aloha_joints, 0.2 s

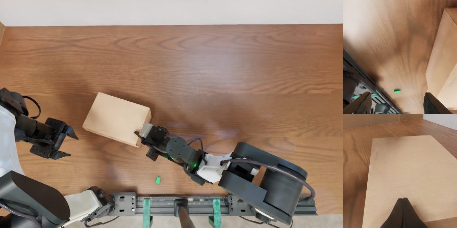R joints 61 111 32 66 -2 0, 221 145 114, 46 86 -23, 88 -47 0, 0. L joints 34 89 69 -87 12 -34, 175 339 160, -11 -33 -94, 95 -32 0, 49. Camera 65 33 785, 32 0 -95, 0 -100 0
[0.592, 1.554, 1.201, -1.522, 0.206, -0.588, 0.53, 1.067, 1.931, 0.556, 1.145, -0.031, -0.005, 0.00]

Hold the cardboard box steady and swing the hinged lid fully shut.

[0.592, 1.554, 1.201, -1.522, 0.206, -0.589, 0.54, 1.063, 1.833, 0.553, 1.030, -0.034, -0.008, 0.00]
